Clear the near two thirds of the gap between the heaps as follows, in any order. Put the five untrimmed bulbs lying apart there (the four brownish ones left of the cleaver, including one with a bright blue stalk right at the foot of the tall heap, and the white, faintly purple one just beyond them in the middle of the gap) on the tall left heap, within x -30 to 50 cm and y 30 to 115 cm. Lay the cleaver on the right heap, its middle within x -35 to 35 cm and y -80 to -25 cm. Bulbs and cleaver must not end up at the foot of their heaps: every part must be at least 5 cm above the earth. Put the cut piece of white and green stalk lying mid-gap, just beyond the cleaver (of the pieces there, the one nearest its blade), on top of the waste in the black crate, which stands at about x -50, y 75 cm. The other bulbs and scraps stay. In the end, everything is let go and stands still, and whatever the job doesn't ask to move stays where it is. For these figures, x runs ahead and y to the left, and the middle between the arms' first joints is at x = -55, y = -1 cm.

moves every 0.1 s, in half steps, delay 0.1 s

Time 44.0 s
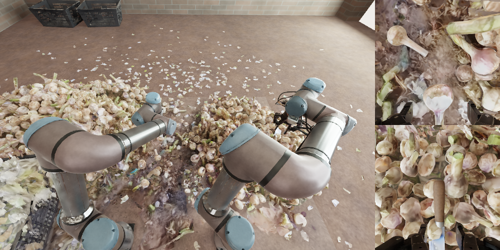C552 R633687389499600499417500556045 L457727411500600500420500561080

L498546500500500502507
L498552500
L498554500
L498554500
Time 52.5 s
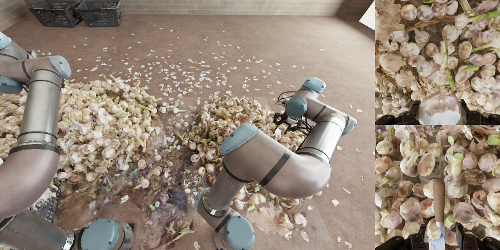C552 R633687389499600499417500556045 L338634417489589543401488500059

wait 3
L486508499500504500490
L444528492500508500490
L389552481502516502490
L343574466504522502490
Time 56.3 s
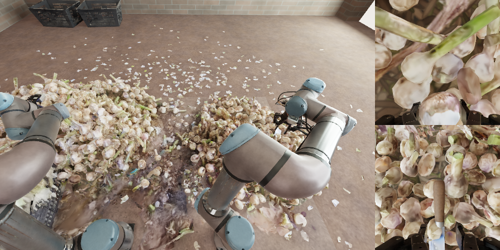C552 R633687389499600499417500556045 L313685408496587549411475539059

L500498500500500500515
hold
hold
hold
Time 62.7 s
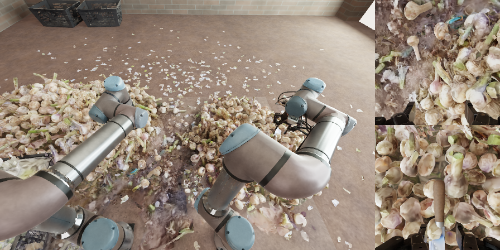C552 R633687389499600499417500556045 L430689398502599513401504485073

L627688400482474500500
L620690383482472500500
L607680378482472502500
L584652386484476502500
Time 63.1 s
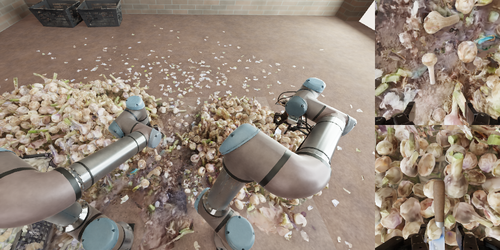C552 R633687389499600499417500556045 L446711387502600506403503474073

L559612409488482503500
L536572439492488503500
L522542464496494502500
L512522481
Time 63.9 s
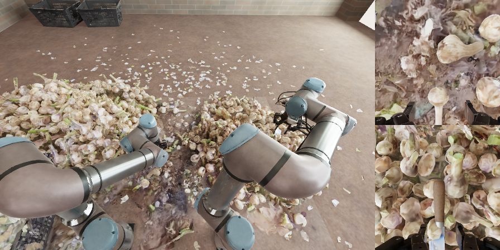C552 R633687389499600499417500556045 L455728374500600500406500465073

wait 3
L500510500500500500506
L502522500500500500506
L502534500500500500506
L502542500500500500506
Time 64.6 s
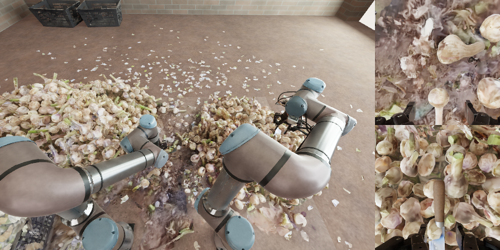C552 R633687389499600499417500556045 L455730373500600500406500465075

L502546500
L502548500
L502548498
L500538498
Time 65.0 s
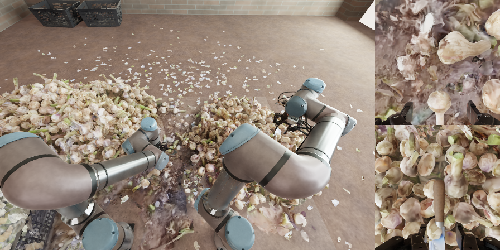C552 R633687389499600499417500556045 L455735374500600500406500465080

L500534498
L500530500
L500528500
L500528500
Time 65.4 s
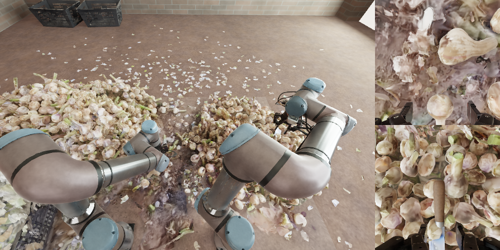C552 R633687389499600499417500556045 L455739373500600500406500465080

L500520500500498500460
L500514500500498500460
L500508500500500500460
hold
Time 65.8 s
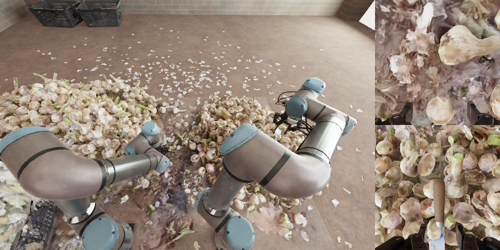C552 R633687389499600499417500556045 L455742373500600500406500465074

L500502500500500500460
L500500500500500500460
L500500500500500500460
L500500500500500500460
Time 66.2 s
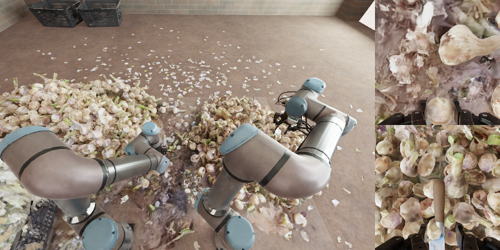C552 R633687389499600499417500556045 L455742373500600500406500465040

L500500500500500500460
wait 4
L500488500
L500476500
L500464500
L502452502
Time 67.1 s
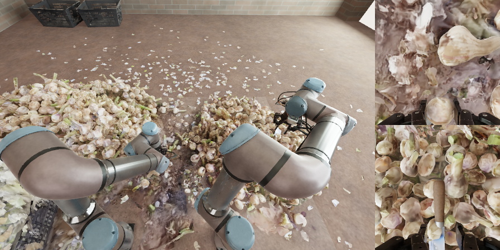C552 R633687389499600499417500556045 L455742373500600500406500465040

L502448502
L502454502
L502466502
L502478502
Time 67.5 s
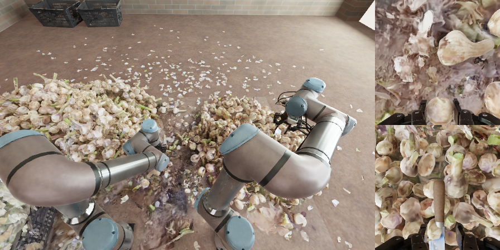C552 R633687389499600499417500556045 L455737373500600500406500465040

L502486502
L502492502
L502494502
hold
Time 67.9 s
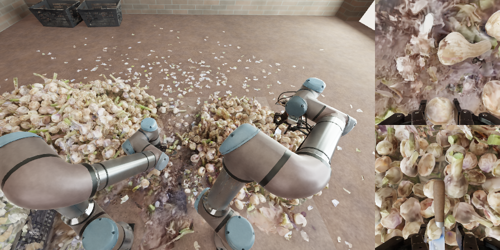C552 R633687389499600499417500556045 L455735373500600500406500465040

hold
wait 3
L497496508
L491480529502500500490
L481454564504500498490
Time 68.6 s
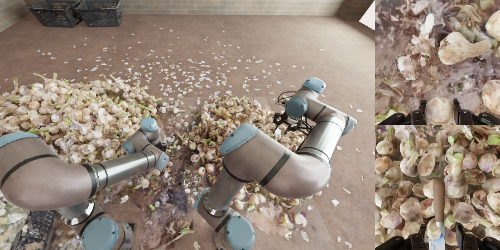C552 R633687389499600499417500556045 L456734374500600500406500465040

L463420605508500499490
L439384643512500501490
L410344674516498502490
L420370641514498501490
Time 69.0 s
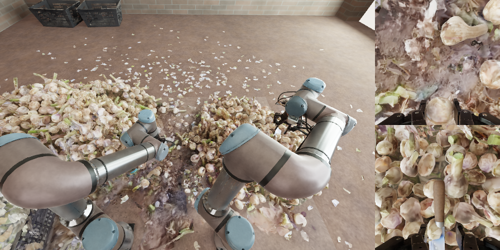C552 R633687389499600499417500556045 L452725385501600503406502465040

L392344652516498504490
L360316657516498506490
L381348625514498505490
L344316629515498508490
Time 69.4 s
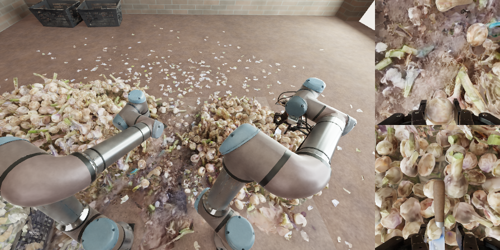C552 R633687389499600499417500556045 L440706404500599510407503465040

L379362588512500505490
L342328593513498507490
L305296585513498511490
L335330566511498509490
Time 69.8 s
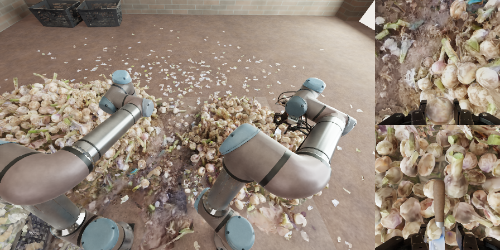C552 R633687389499600499417500556045 L424686417497599516407503464040

L306306555513498511490
L354358534509498509490
L329336521509498511490
L311322505509498513490
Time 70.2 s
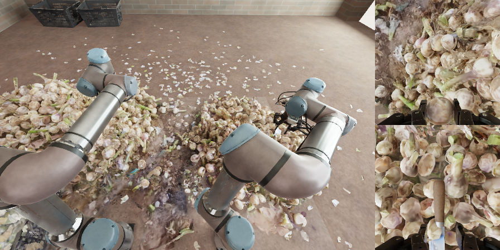C552 R633687389499600499417500556045 L403664425493598521407501464040

L345356501507498511490
L336350488507496513490
L346358476507496511490
L358370472507496511490
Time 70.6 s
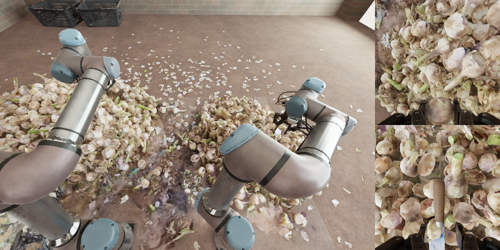C552 R633687389499600499417500556045 L383645425489596525407498463040

L386396472505498509490
L422432478503498506490
L453460485
L473482491
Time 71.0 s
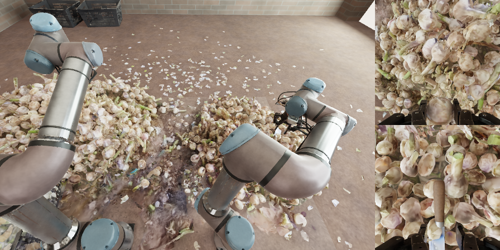C552 R633687389499600499417500556045 L369631422485595527408496462040

L486492497
L492498497
L494500499
L496502500
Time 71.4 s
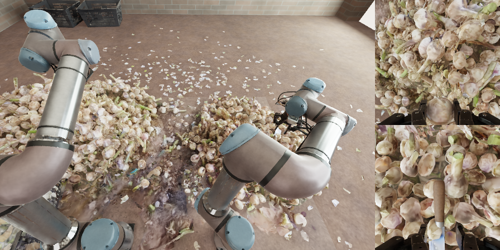C552 R633687389499600499417500556045 L367630422484595527408496462040

L498502500
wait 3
L486508503
L447530509504498500490
L390560515508494499490
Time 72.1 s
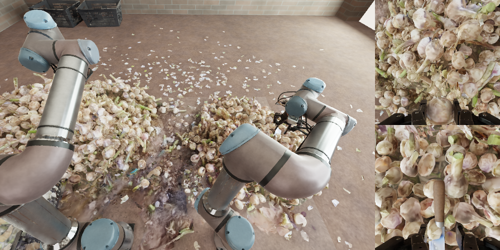C552 R633687389499600499417500556045 L366630422484595527408495461040

L324596512512490499490
L263628500518486500490
L299606496514488499490
L273620475516486502490
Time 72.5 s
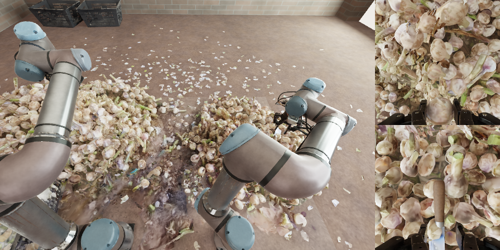C552 R633687389499600499417500556045 L348640423483594531409497458040

L259626454518486504490
L307600456514488503490
L301604440516488506490
L320594432514488505490
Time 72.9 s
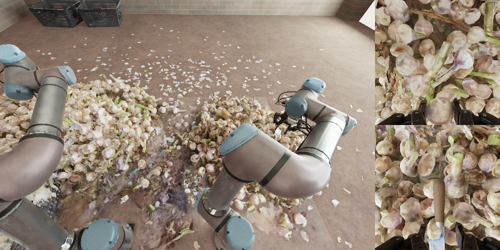C552 R633687389499600499417500556045 L321653420480591536412499453040

L352580437512490505490
L394558451508494505490
L437536470504496502490
L468520483
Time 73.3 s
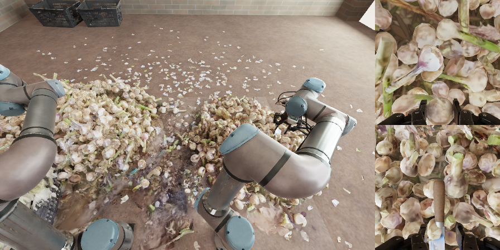C552 R633687389499600499417500556045 L303663412476589539414500449040

L485510492
L494506495
L498504498
hold
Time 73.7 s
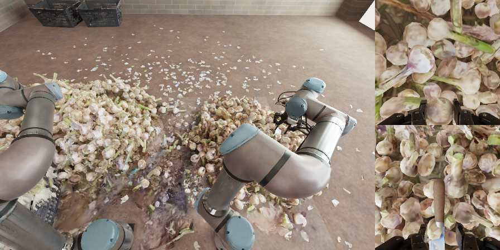C552 R633687389499600499417500556045 L300664411476589539414500448040

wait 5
L500532502
L500594502
L500626502
L502612500
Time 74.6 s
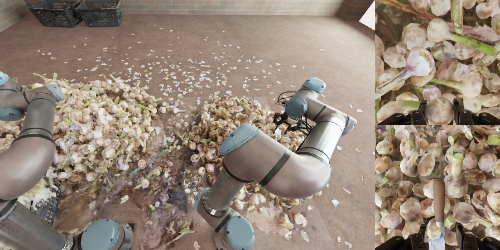C552 R633687389499600499417500556045 L300669411476589539414500448040

L502580500
L502546498
L502524500
L500512500
